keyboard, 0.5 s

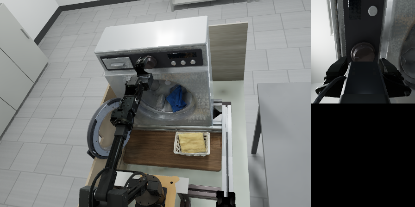R -153 495 550, 20 18 96, -1 98 -19, 55. Camera 927, -19 77 62, 97 24 0

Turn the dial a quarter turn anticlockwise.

> d4 w11
